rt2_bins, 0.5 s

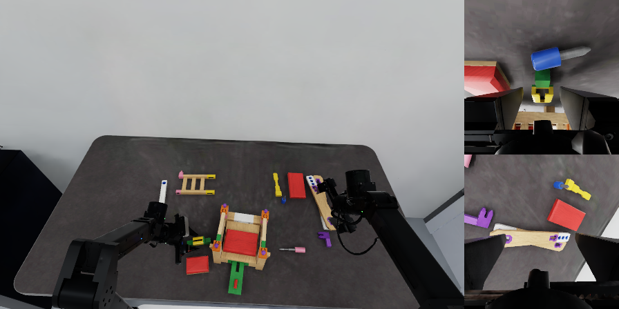R 360 -261 169, 45 19 -87, 77 41 49, 87. L 275 171 25, 13 -69 -71, 98 19 0, 47. Camera -55 41 886, 66 1 -75, 4 -100 2

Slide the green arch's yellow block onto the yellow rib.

0 127 130 128 129 129 128 1 128 128 129 128 127 127 255
